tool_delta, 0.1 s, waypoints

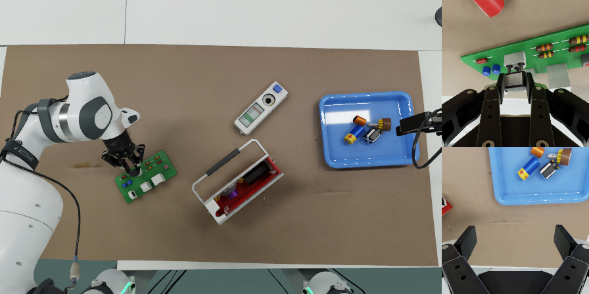R 438 530 94, -2 100 -6, 100 2 0, 87. L -303 813 17, 12 75 -65, 98 0 17, 31. Camera 867, 0 99 11, 100 0 0

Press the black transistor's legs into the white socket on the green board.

R500500500500500500501 L513500511501498500469
